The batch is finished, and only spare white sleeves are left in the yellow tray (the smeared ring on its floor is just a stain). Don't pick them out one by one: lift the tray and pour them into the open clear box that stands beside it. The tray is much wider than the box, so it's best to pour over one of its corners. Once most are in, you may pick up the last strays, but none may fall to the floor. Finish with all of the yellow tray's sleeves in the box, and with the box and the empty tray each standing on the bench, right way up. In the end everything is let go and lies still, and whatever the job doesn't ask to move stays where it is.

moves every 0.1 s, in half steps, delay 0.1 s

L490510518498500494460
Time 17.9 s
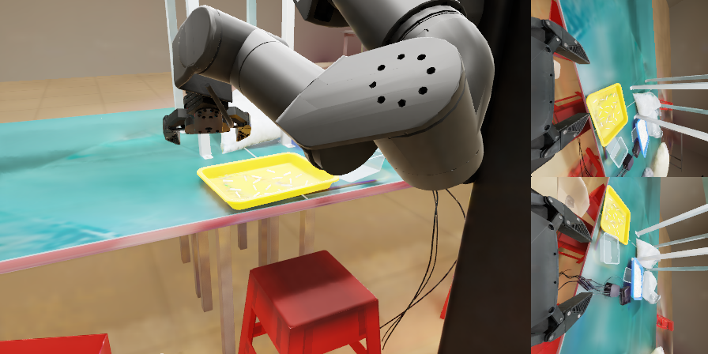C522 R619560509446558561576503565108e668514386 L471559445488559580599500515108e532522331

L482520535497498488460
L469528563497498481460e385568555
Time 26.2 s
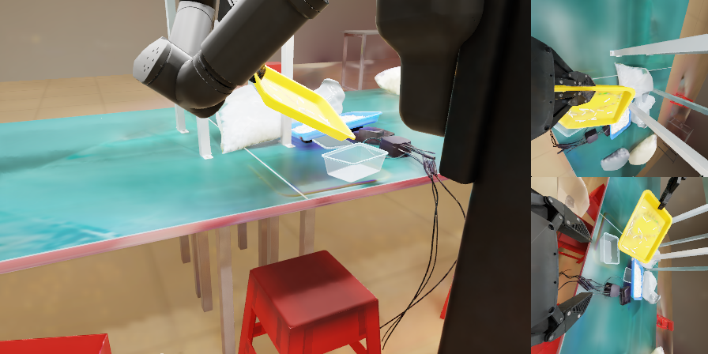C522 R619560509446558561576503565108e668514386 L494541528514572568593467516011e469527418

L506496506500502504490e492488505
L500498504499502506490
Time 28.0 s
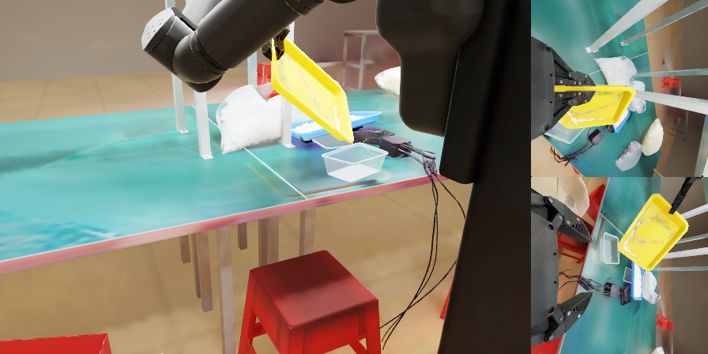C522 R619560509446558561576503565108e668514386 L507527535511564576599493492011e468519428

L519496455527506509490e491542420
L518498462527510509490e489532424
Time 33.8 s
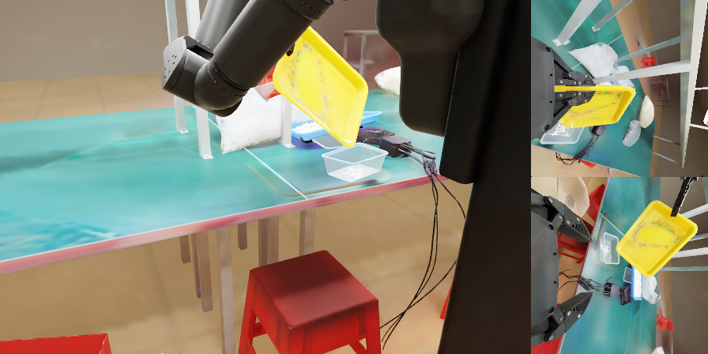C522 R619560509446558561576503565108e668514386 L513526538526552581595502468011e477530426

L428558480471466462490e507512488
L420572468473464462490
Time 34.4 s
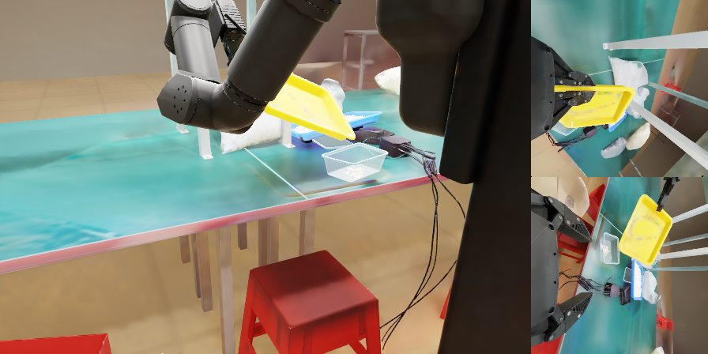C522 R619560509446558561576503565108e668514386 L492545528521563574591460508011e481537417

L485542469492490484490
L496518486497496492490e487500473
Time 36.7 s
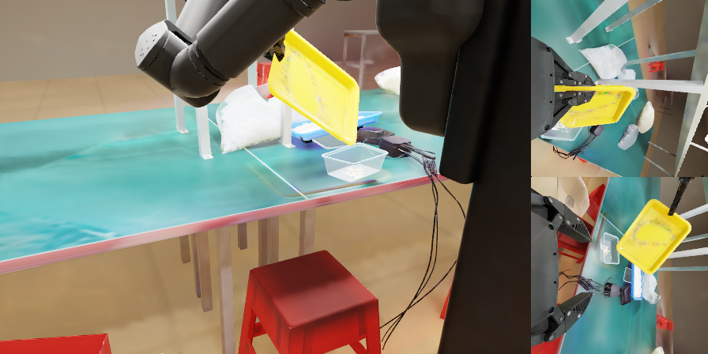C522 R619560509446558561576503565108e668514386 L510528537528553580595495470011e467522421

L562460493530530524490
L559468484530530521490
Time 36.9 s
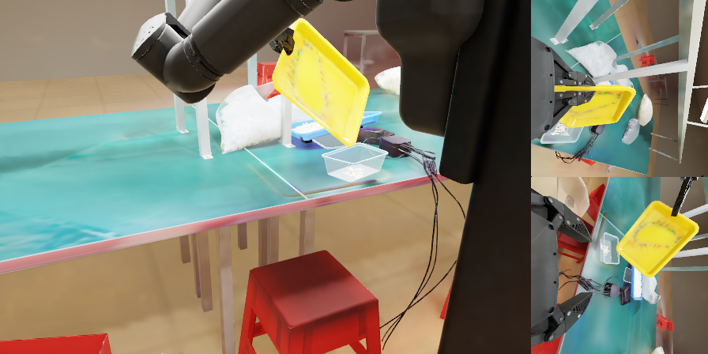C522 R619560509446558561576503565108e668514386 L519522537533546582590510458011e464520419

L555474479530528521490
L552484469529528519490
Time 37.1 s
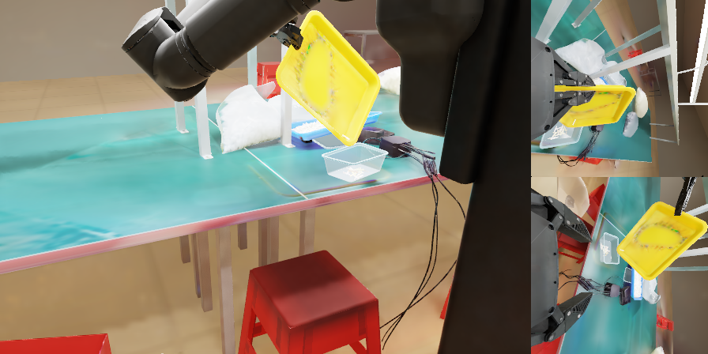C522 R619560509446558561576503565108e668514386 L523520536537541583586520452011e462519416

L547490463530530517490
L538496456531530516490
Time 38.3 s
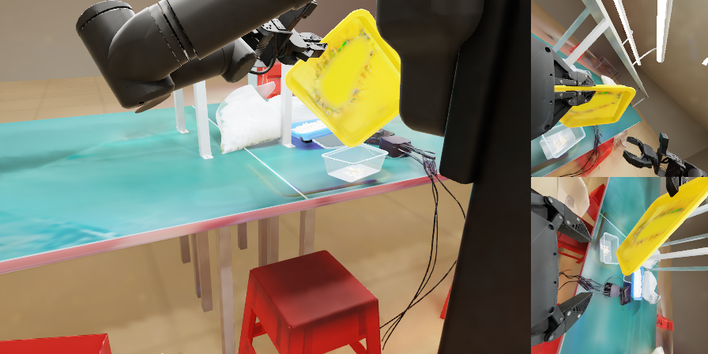C522 R619560509446558561576503565108e668514386 L536519511566508575554565446011e456516387

hold
L500496500
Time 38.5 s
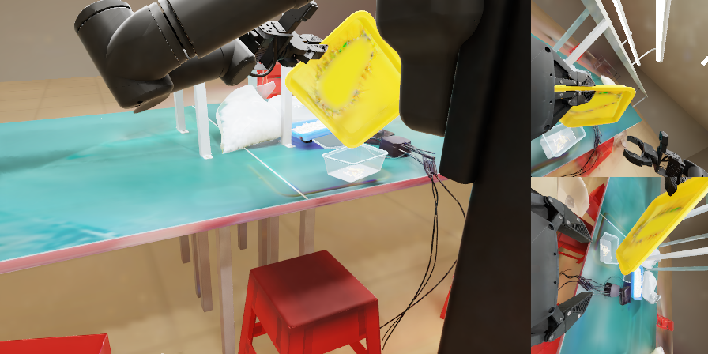C522 R619560509446558561576503565108e668514386 L537520511566508575554565446011e456515386

L500496500
hold
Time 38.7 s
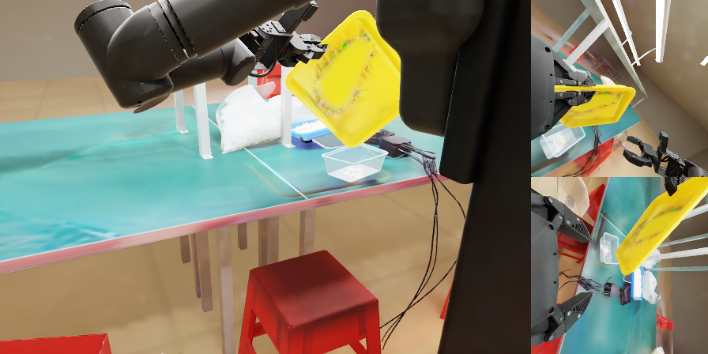C522 R619560509446558561576503565108e668514386 L537519511566507575554565446011e456515386

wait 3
L489494512494498494490
L478488521488494489490
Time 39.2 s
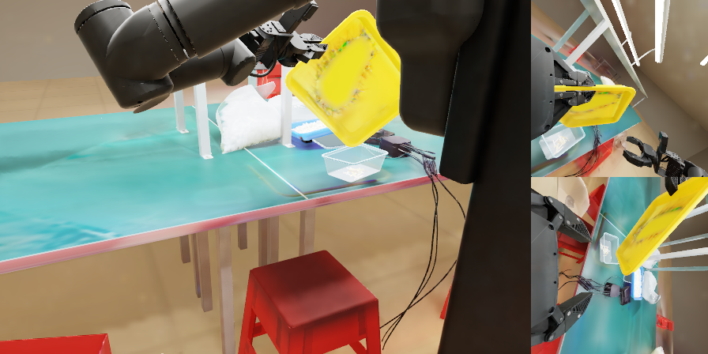C522 R619560509446558561576503565108e668514386 L536519511566507575555563445011e456515387

L456482535482488483490
L446482542477486479490
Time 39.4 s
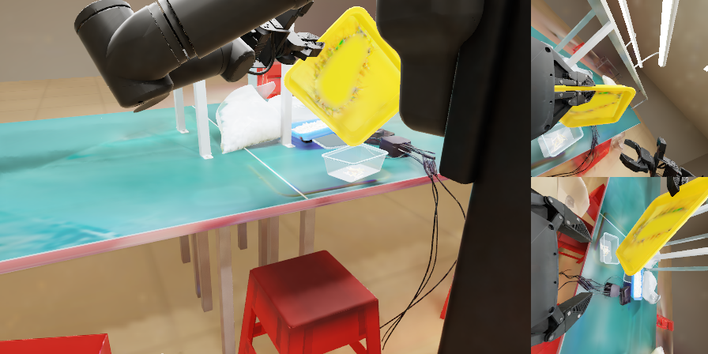C522 R619560509446558561576503565108e668514386 L534518513564508576559557444011e456515387

L432486542473484477490
L423492535469484475490
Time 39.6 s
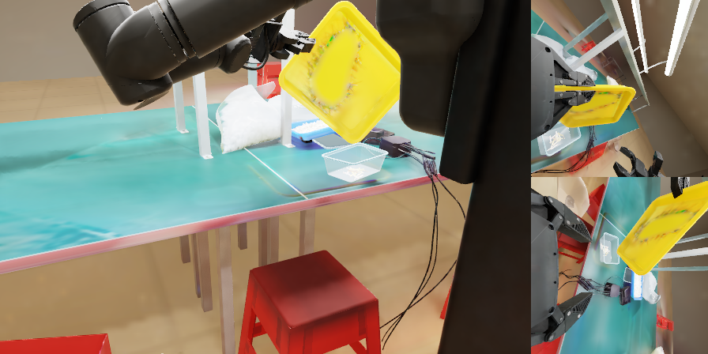C522 R619560509446558561576503565108e668514386 L528517517561510578567546442011e455514388

L415502526469482475490
L413508520470482476490e496492491
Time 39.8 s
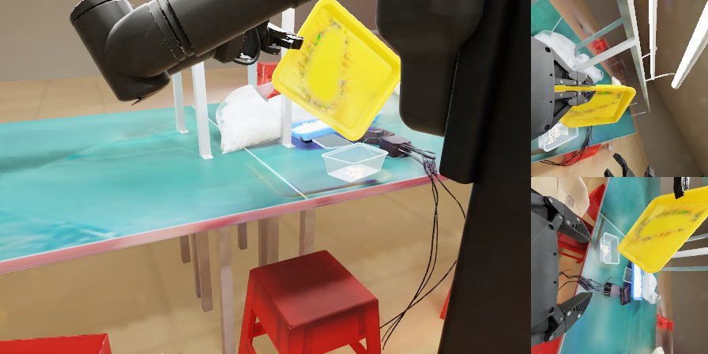C522 R619560509446558561576503565108e668514386 L520516520558513580574532441011e454513388

L412522511468482476490e497492485
L412530504468482473490
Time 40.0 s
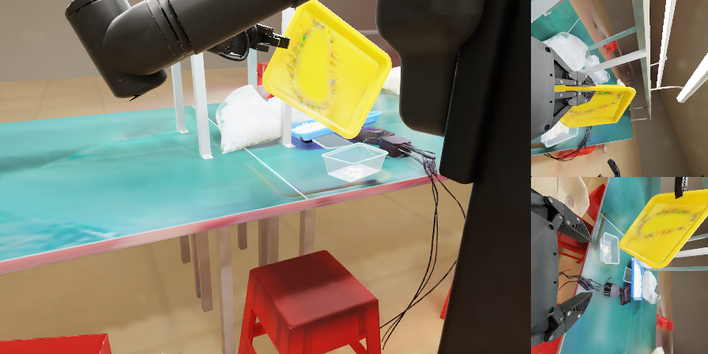C522 R619560509446558561576503565108e668514386 L512518522554518582580518443011e454511387

L411542495469482475490
L411550488468482476490
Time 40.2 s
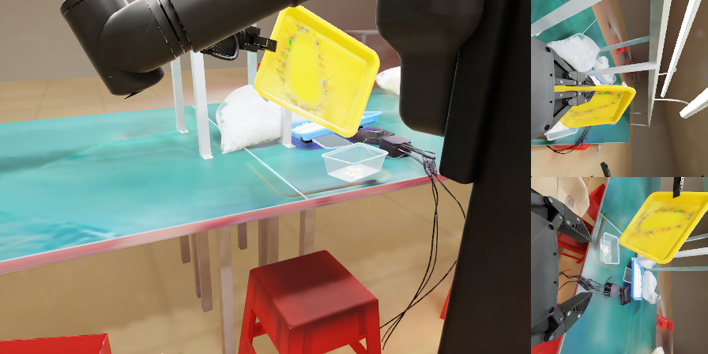C522 R619560509446558561576503565108e668514386 L503521522551522583585503447011e453510385

L414562481467482474490
L414566477468482473490
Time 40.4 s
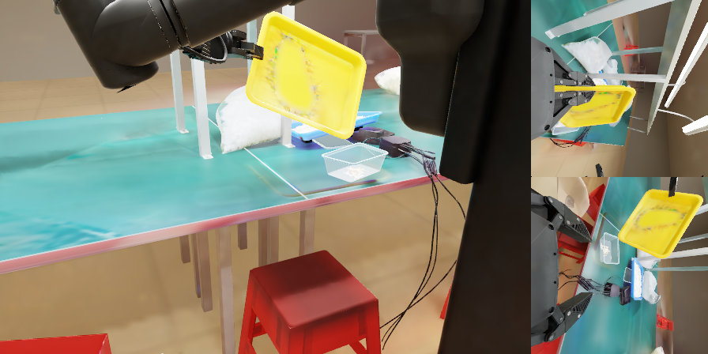C522 R619560509446558561576503565108e668514386 L493528520548528583588485455011e453507382

L418578469467482474490
L423582466467482474490e503500482
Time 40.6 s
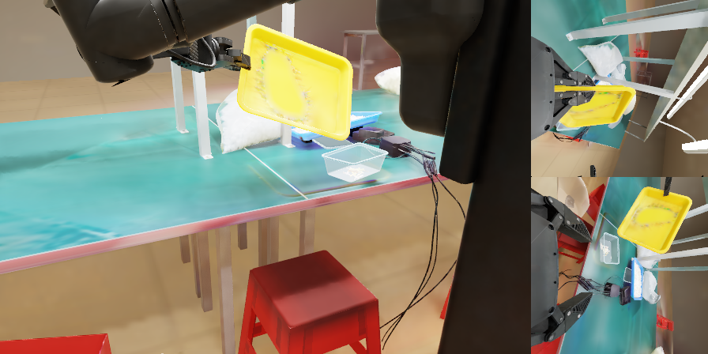C522 R619560509446558561576503565108e668514386 L485536517545533583588472463011e452505380

L433588462467484471490e507510486
L439592461469484470490
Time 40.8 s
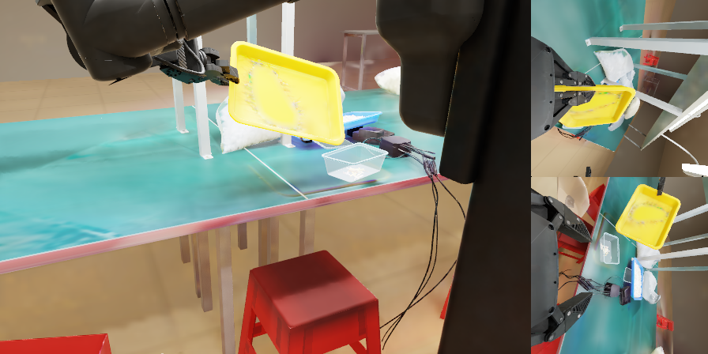C522 R619560509446558561576503565108e668514386 L479542514544537582588462470011e453505378

L445598459467482471490
L451600458467482471490
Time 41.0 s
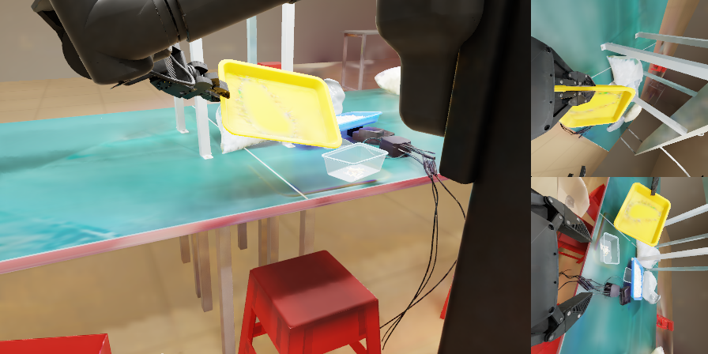C522 R619560509446558561576503565108e668514386 L473552510543542580584450480011e453506377

L463606453467484471490
L469608451467484471490
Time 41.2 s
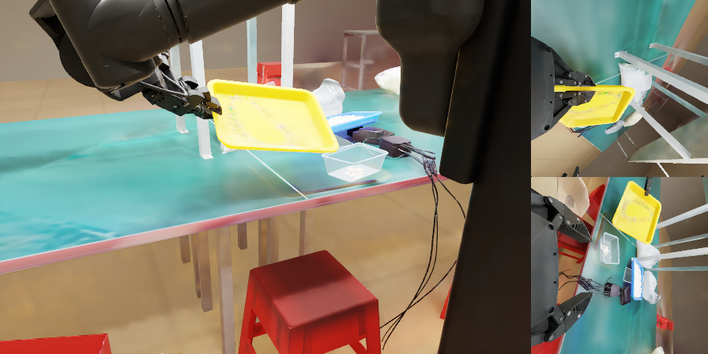C522 R619560509446558561576503565108e668514386 L467565504543548576579438495011e454508378

L476610449467482471490
L480610446467482471490
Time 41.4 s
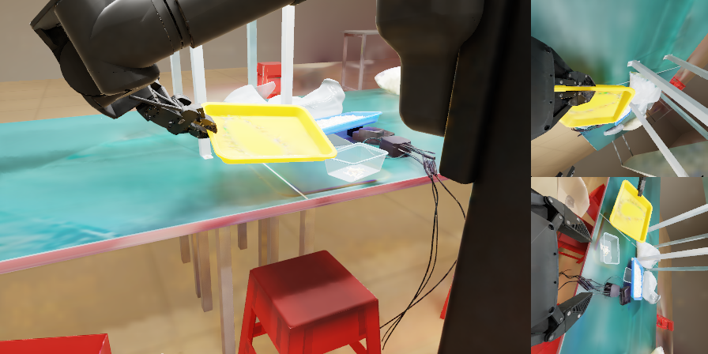C522 R619560509446558561576503565108e668514386 L465573500543552574574432504011e454510378

L488604448471486473490e520546513
L492596455475488476490e522548516
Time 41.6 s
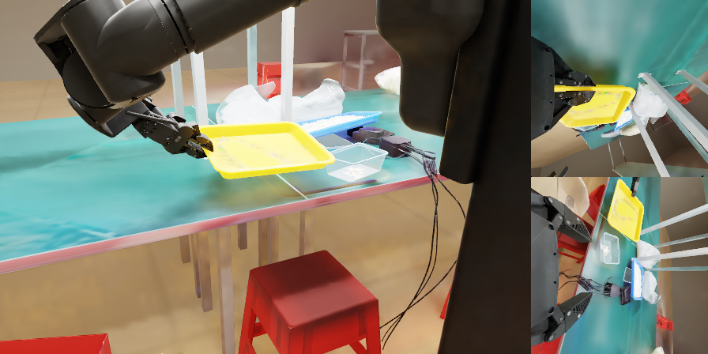C522 R619560509446558561576503565108e668514386 L463588493545557569565426519011e456515380

L496576472484490482490
L497564481489492490490
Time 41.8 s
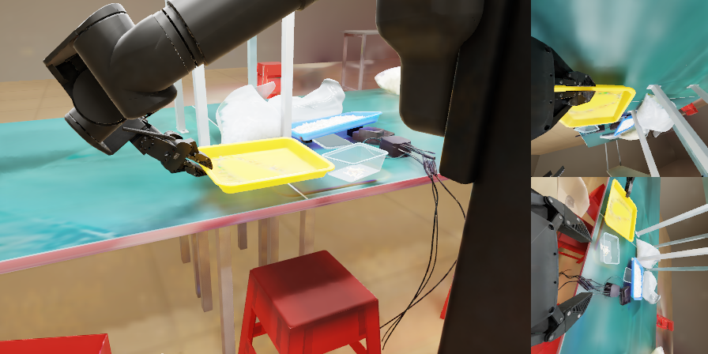C522 R619560509446558561576503565108e668514386 L462597490545559567559424527011e458518381

L502544492496496493490
L504534495
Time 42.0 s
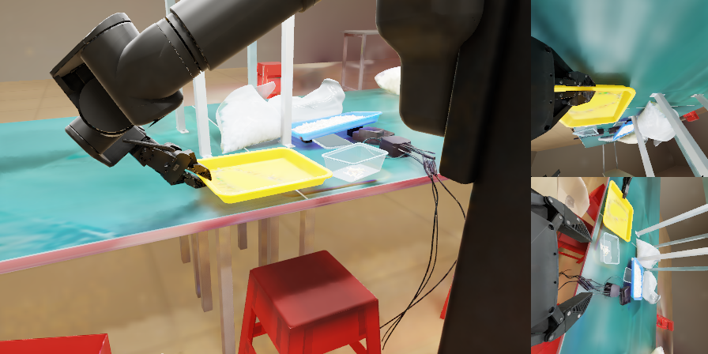C522 R619560509446558561576503565108e668514386 L463601488545560566558424529011e459520382

L501518502
L502510503
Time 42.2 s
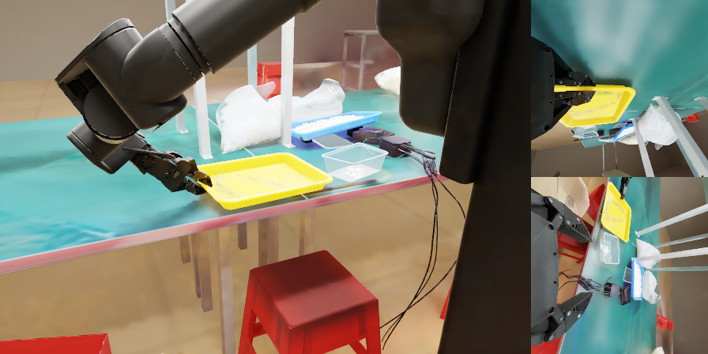C522 R619560509446558561576503565108e668514386 L463604488546559566557423530011e460522383

L501504502
hold
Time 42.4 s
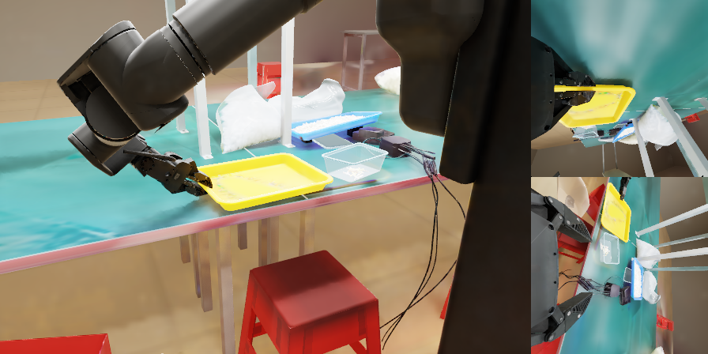C522 R619560509446558561576503565108e668514386 L463604488546559566557423529011e460522384

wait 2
L503498501499500498514
L503496501499500498512
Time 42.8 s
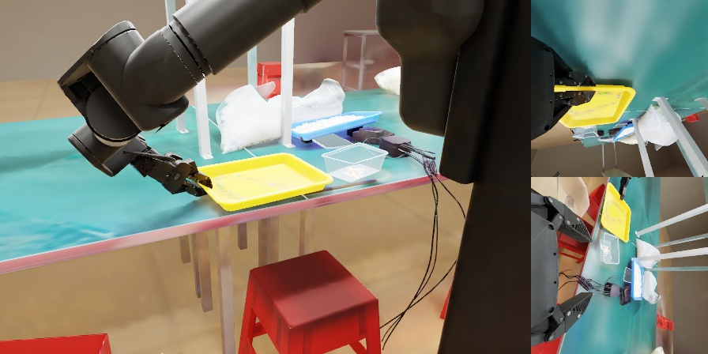C522 R619560509446558561576503565108e668514386 L463605488546559566557423529011e460522384

L496486498499500498521
L488480493499500498515
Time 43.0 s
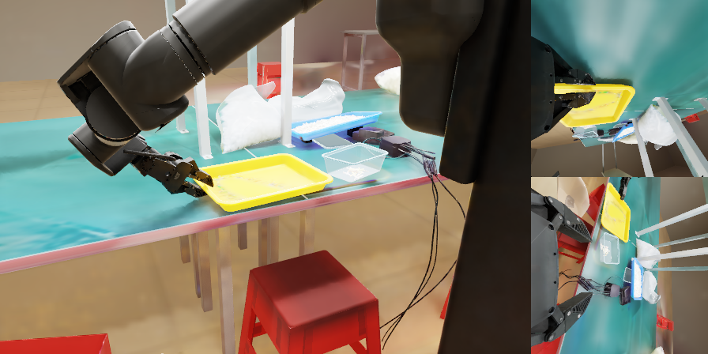C522 R619560509446558561576503565108e668514386 L463604488546559566556423530023e460521384

L470462486500500500522
L461448480500500500516
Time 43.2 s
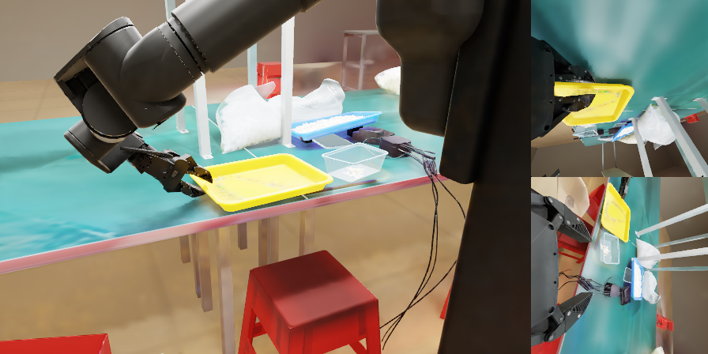C522 R619560509446558561576503565108e668514386 L461602487546559566556423530032e459520383

L453422475501500502526
L455406474500500500520
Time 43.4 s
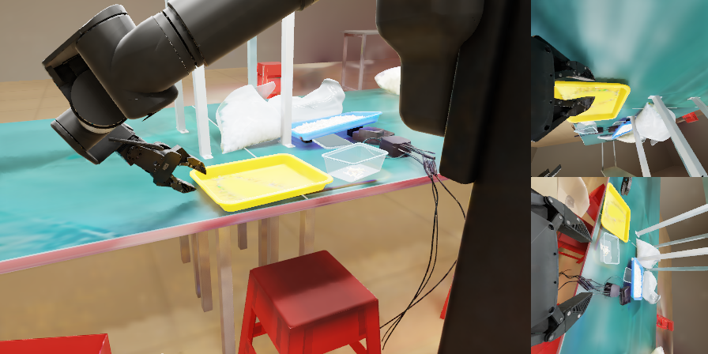C522 R619560509446558561576503565108e668514386 L457595485546559566556423530045e457516381

L465412479498500501521
L479424485498500501513
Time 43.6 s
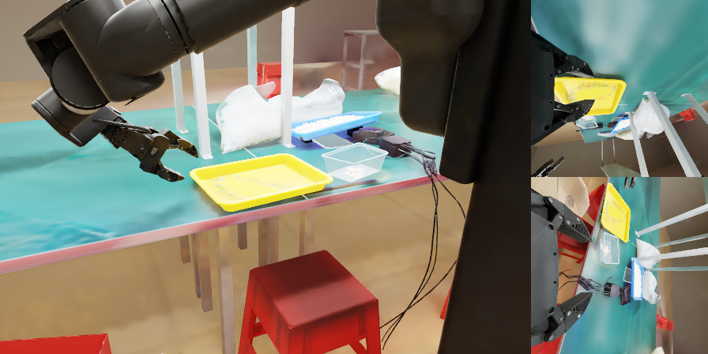C522 R619560509446558561576503565108e668514386 L452585483546559567556423530059e455510379

L495460492500502500507
L498490494e502504499
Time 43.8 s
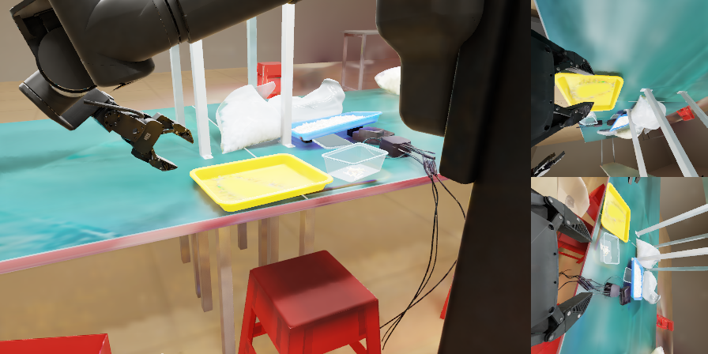C522 R619560509446558561576503565108e668514386 L450578482546559567556423530068e453507377

L505502497e504510500
hold
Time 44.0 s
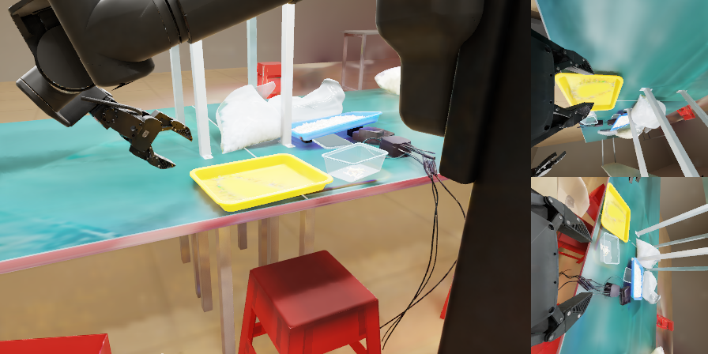C522 R619560509446558561576503565108e668514386 L450578482546559567556423529069e453507377

L501502497
L501502497
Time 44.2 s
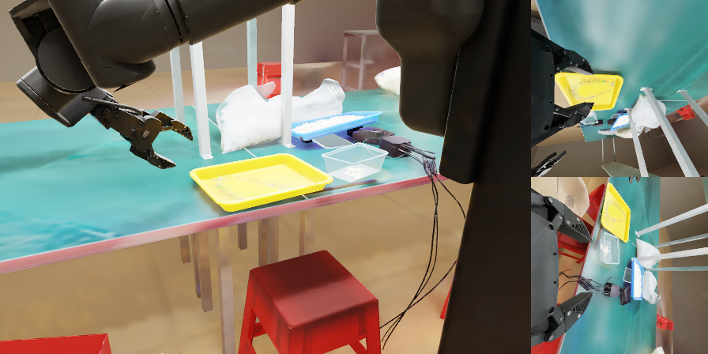C522 R619560509446558561576503565108e668514386 L451578482546559566556423529069e453507377

hold
hold
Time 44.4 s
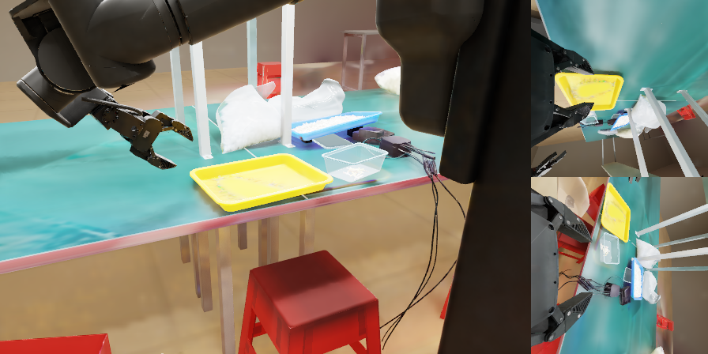C522 R619560509446558561576503565108e668514386 L450578482546559566556423530069e453507377

hold
hold
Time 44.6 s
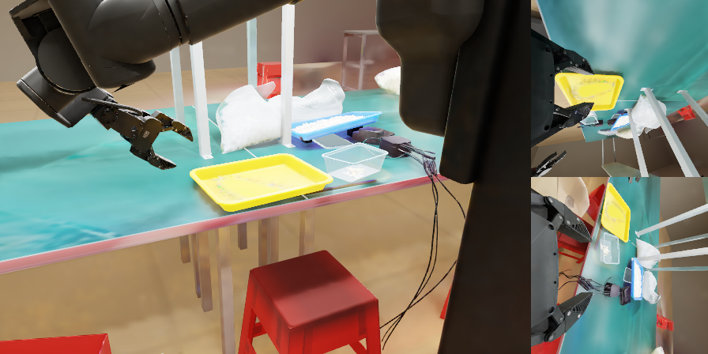C522 R619560509446558561576503565108e668514386 L450578482546559566556423530069e453507377

hold
hold
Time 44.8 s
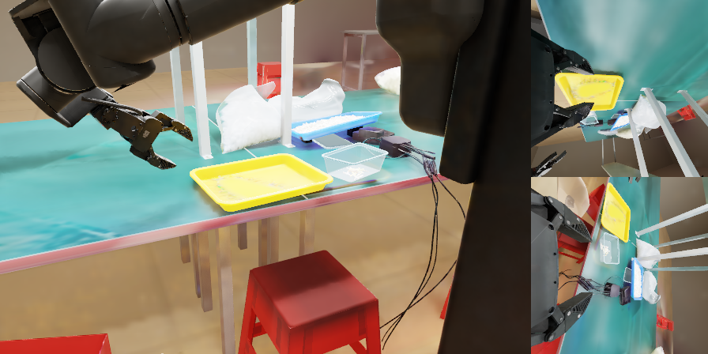C522 R619560509446558561576503565108e668514386 L450578482546559566556423530069e453507377

hold
hold
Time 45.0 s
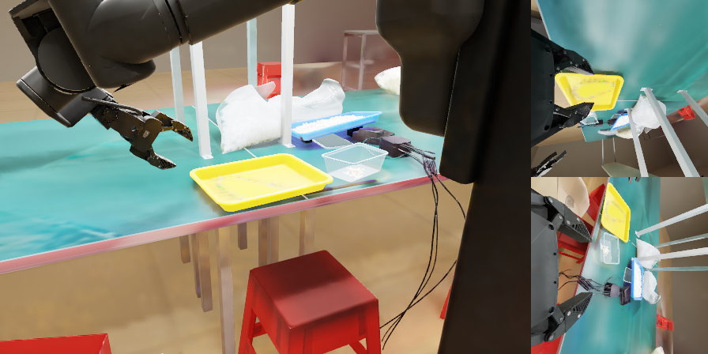C522 R619560509446558561576503565108e668514386 L450578482546559566556423530069e453507377

hold
hold
